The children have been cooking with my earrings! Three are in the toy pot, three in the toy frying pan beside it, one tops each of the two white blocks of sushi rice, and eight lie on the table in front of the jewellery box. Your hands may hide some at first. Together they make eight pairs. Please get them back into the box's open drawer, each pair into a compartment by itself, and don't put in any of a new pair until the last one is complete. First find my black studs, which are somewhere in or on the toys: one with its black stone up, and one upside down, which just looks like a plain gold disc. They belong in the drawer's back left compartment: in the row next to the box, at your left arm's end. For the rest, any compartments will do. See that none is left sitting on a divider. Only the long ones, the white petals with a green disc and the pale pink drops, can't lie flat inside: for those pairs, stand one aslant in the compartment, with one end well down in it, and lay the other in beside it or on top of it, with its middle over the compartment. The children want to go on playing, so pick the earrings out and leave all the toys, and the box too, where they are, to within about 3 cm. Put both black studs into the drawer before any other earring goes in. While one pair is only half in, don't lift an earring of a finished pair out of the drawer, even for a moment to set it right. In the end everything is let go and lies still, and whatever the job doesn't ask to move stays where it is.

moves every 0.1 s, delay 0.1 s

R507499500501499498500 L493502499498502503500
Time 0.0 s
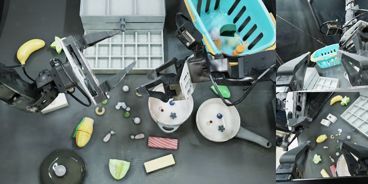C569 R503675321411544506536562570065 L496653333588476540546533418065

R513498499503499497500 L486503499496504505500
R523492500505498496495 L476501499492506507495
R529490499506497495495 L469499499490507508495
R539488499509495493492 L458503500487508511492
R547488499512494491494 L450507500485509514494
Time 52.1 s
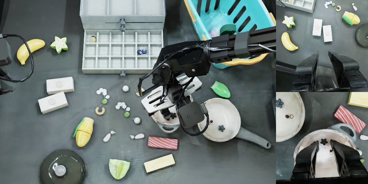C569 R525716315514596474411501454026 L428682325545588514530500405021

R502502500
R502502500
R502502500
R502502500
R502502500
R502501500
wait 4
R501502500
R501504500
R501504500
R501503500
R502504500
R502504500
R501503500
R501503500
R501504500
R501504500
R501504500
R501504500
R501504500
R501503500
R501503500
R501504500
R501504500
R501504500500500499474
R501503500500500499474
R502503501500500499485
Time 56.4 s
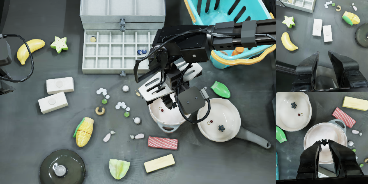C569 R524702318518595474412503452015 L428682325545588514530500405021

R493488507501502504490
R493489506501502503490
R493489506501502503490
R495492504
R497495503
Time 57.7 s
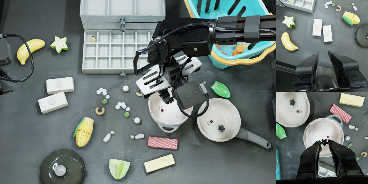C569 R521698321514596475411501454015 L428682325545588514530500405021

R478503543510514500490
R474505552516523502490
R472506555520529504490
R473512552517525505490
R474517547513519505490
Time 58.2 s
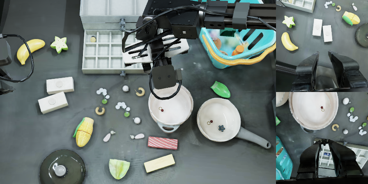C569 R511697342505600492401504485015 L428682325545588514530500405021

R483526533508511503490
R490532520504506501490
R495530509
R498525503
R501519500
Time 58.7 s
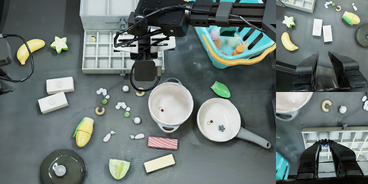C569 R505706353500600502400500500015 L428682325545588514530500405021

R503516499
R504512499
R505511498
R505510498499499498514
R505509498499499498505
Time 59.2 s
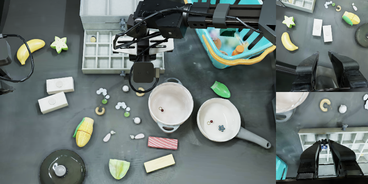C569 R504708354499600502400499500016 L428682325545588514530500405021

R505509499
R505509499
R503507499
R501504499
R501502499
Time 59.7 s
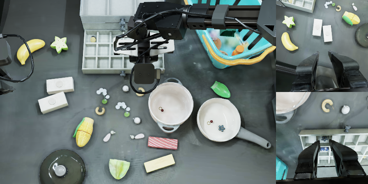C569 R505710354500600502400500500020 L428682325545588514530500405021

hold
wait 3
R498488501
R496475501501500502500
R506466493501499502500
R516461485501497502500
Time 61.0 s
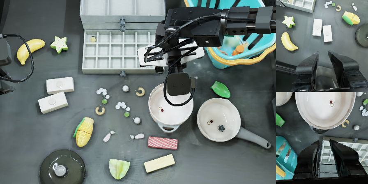C569 R522699340501600501401502484024 L428682325545588514530500405021

R550497451500473501505
R551498452500475501500
R551499452500478500500
R549504455500484500500
R546508458500488500500
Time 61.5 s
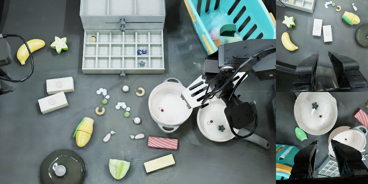C569 R544698319500600501413500450030 L428682325545588514530500405021

R535517468500493500500
R525525477501496499500
R514526487
R507524493
R504516497
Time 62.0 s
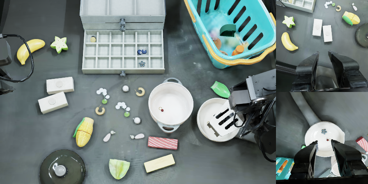C569 R556705308499600501418500443030 L428682325545588514530500405021

R502508499
R503504499
R503504498
R503504499
R502504498
R502503499
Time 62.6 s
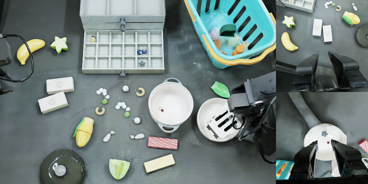C569 R556708308499600502418500443030 L428682325545588514530500405021

R501502499
R501501500
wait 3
R500509498
R500518496
R501520497
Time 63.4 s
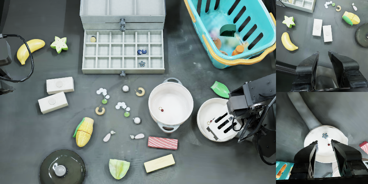C569 R557710308500600502418501443030 L428682325545588514530500405021

R500518498
R500513500
R500510500
R500506500
R501504500
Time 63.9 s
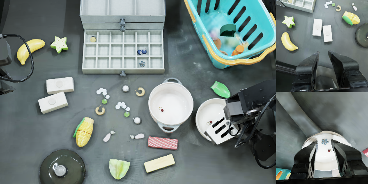C569 R556716307499600502418501443030 L428682325545588514530500405021

R501503500
R502503500
R502503500
R502503500
R502503500
R502503500
R502503500
R502503500
R502503500
R502503500
R502503500
R502503500
R502503500499500500470
R502503500499500500470
R503503500500500499484
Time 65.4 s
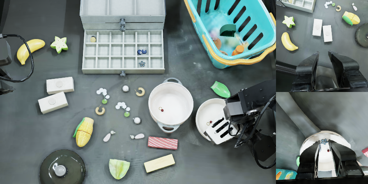C569 R556716307498600502418500443016 L428682325545588514530500405021

R503503500500500499485
R502503501500500499485
R500496500500500500490
R497490500500500501490
R498482500
R497474500
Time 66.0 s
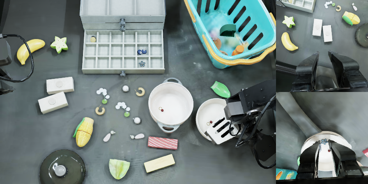C569 R557715307500600502418501443016 L428682325545588514530500405021

R496472500499500501490
R496474500
R496482500
R494489500
R493493500
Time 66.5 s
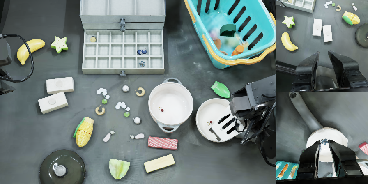C569 R558708307501600502418502443016 L428682325545588514530500405021

R493494500
R493494500
R493494500
R495495501
R497497501
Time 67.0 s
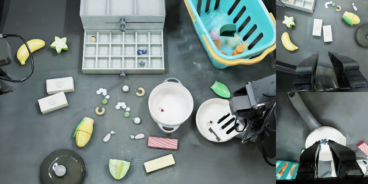C569 R557707307500600501418501442016 L428682325545588514530500405021

R498498501
hold
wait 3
R499491501
R498482502
R485478513501501499490
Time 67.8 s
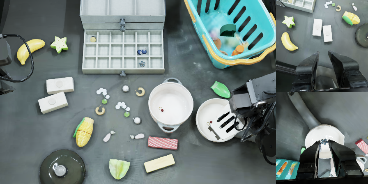C569 R556704307499600501418500442016 L428682325545588514530500405021

R473479525501503499490
R460487539500509499490
R453495546500513499490
R449500548500519499490
R448501548500523500490
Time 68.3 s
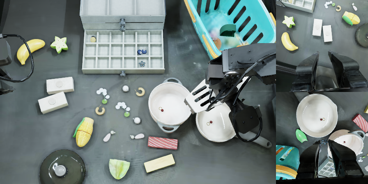C569 R541698321500600501412500452016 L428682325545588514530500405021

R448501548500526500490
R448501548500528500490
R448501547500524500490
R449501546500520500490
R455506540500514500490
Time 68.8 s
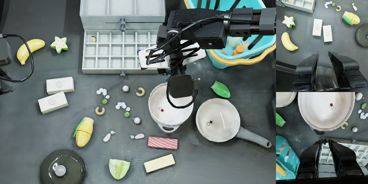C569 R518698343501600502401501488016 L428682325545588514530500405021

R461511535500509500490
R474518523500505501490
R484523514500504501490
R491520506
R495517502
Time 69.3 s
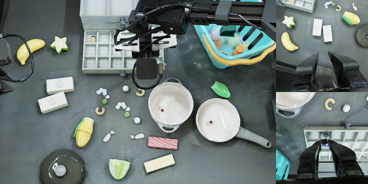C569 R506707355502600501400502498016 L428682325545588514530500405021

R497509500
R499505499
R501503499
R501501498
R502500498500501500514
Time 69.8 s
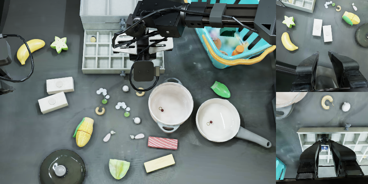C569 R504710355501600501400501499016 L428682325545588514530500405021

R502500498500501500505
R503500498
R503500498
R501499499
R500498499
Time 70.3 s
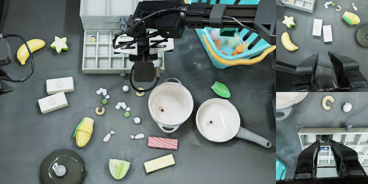C569 R505711355501600501400501499021 L428682325545588514530500405021

R500498499
R500498499
R500497499
R500498499
R499498499
R499498499
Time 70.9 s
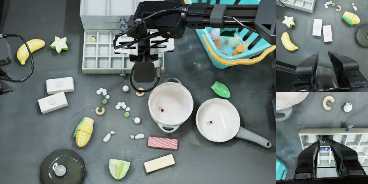C569 R505711355501600501400501500021 L428682325545588514530500405021

R499498499
R499498500
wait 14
R498488501
R496476501501500502500
R498464498501499503500
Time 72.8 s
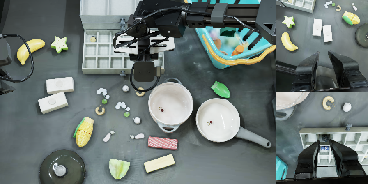C569 R505709355501600501400501500021 L428682325545588514530500405021

R500457495500498503500
R509465474498494506500
R517477454497489509500
R522492440498485512500
R524501435498483514500
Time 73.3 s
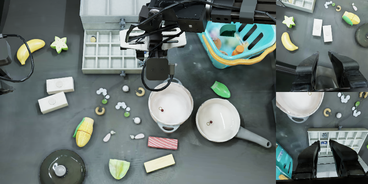C569 R508694346491600500401491493021 L428682325545588514530500405021

R523511439498486512500
R523517445498490509500
R517528461499494504500
R512535475500496501500
R508534489
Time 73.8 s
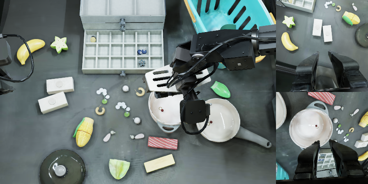C569 R515697323474596495406474477021 L428682325545588514530500405021

R506532496
R506524498
R506518498499499497500
R506515498499499497500
R505514498500500496500
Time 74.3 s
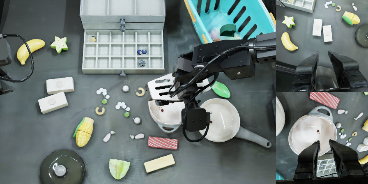C569 R516702321472596495407472477021 L428682325545588514530500405021

R505512499500499496500
R505512499500499496500
R503508499
R503506499
R502504499
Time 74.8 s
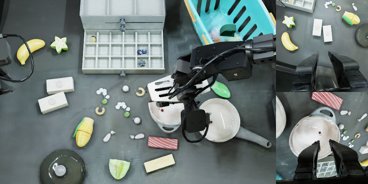C569 R517705321475597495406474477021 L428682325545588514530500405021

R501502499
hold
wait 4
R501510499
R501521497
R501523497
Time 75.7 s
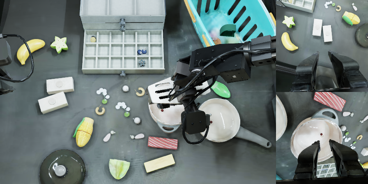C569 R517708321476597495406475476021 L428682325545588514530500405020

R500520498
R500515500
R500511500
R500506500
R500503500
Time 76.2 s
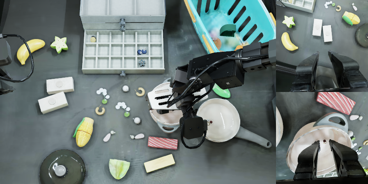C569 R517715320476597495406475476021 L428682325545588514530500405020

R501502500
R502502500
R501502500
R501502500
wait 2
R501502500
hold
R501502500
hold
R501502500
R501502500500501500480
R501502500500501500480
R501501500499500500492
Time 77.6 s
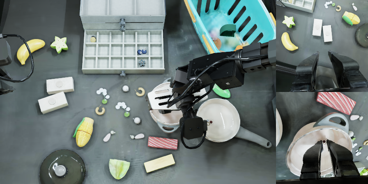C569 R517715320475597495406475476007 L428682325545588514530500405020

R500500500500500500494
R501500501500501500494
R501500501500501500494
R500493501
R500487502500501501494
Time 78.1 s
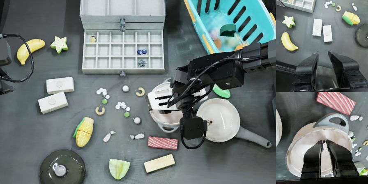C569 R517715320475597495406475476006 L428682325545588514530500405020

R502478502
R502470503
R505464504
R506461505
R505464506
